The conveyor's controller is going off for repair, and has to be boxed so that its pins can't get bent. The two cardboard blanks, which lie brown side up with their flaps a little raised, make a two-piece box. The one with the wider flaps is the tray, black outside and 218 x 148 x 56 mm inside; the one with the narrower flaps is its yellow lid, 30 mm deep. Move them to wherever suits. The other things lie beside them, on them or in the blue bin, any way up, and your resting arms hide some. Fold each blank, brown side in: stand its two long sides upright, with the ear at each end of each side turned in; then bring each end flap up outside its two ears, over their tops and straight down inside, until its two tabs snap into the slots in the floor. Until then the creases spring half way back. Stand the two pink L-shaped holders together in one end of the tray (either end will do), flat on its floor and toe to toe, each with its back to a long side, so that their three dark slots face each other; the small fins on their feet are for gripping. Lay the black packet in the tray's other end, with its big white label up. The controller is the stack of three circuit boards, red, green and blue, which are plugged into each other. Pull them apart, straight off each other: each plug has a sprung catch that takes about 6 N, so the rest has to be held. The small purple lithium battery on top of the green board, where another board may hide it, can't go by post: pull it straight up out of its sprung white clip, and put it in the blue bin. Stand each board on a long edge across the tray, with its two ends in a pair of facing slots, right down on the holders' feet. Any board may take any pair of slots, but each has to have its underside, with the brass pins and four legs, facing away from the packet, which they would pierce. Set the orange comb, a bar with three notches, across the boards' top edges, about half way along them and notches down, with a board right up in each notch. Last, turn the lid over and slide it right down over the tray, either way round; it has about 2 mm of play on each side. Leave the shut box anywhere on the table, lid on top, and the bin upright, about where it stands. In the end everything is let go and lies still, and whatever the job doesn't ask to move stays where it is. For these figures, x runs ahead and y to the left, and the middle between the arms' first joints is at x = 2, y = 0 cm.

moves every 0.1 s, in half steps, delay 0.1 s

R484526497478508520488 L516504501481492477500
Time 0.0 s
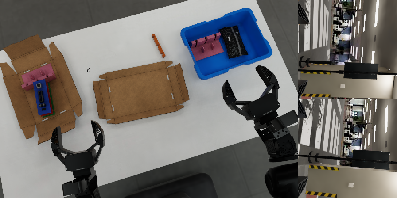C577 R560671314458497591591493541095e597668173 L443682282481482597598497519095e477673143

R468552495459516541488 L532508500461484453500
R453556490452520547478e475502492 L550498496450490447500e507470460
R453556490452520547483e497504503 L549498498446498454500e491498495
R448558485452516547477 L551500498438510464500
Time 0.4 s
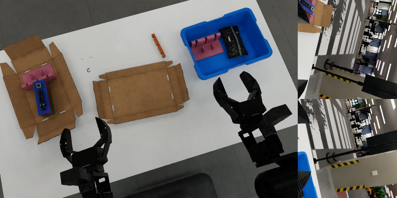C577 R553684313470517594591534523075e592668172 L449688281473524593591474533095e478672142

R449562483452516547484 L551502500432518471500
R449562481454520548477e496514518 L547508499424528481500e422604717
R450568479453520545484e501516523 L551510498418542491500e393592778
R444582471451516545478 L556518496411558506500e190518735
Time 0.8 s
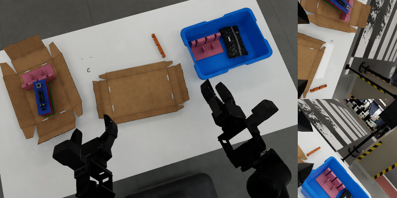C577 R543698308473540588574566492051e590671175 L456695281486559579586467540095e468679157

R443584468452518547485 L556518496404576516500e072416748
R441592461452520547481e494512519 L542550482391586529500e058340775
R438596458450518547487e499512521 L507608454371584543500e126294800
R436602451454516542489 L455678434366572558500e237302778
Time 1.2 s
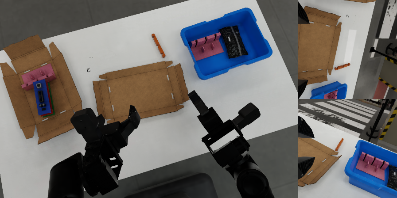C577 R532717300467559574544579457030e588673178 L482693288518573566594468510095e439677184

R437600449460516537495 L405716436373556569500e348328744
R434604444460514537500e494510517 L375662458410528560500e415366663
R436602447463514536500e499514523 L395582486453508539500e453410590
R462562468479508518500 L449518506490498516500
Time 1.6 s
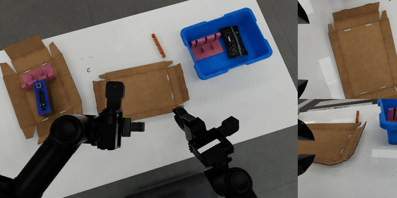C577 R521734291458567562519573434025e586675180 L473719280505599516600496494095e417660213

R487522489492500504500
hold
hold
hold
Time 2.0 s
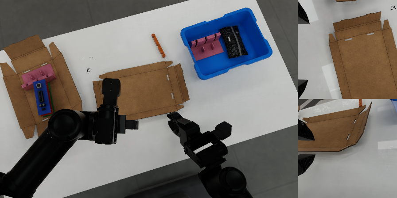C577 R517739289456568558514569429025e586676182 L470720280501599514600500495095e415656216

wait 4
R496522505
R492542512
R493532508e521512532
R492524512e527512539
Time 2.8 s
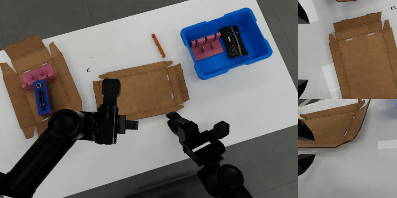C577 R517745290456569558514569429025e586677186 L470720280501599514600500495095e415656216

R489526513
R490524511
R493514515e518508536
R492506518e526508543
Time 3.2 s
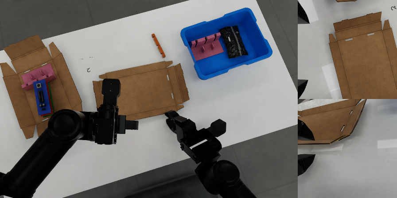C577 R516750293456569558514569429025e589679192 L470720280501599514600500495095e415656216

R494502519
R491500514
R496500513e519504532
R496500513e523504537
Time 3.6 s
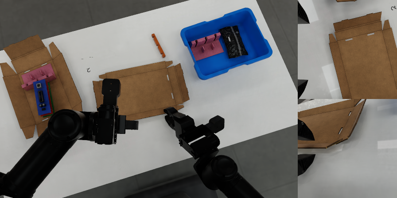C577 R515750296456569558514569429025e592681198 L470720280501599514600500495095e415656216

R497498509503498499486
R495496503503498499486
R497494501500500500478
R497492501500500500485e520498522
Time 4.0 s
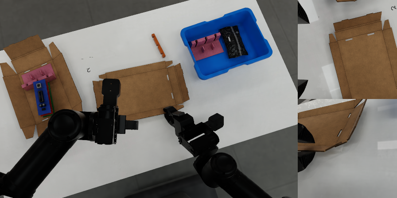C577 R515750297456569558515569430012e594681202 L470720280501599514600500495095e415656216

R497492503502500501493e520498522
R496496499
R496498499
hold
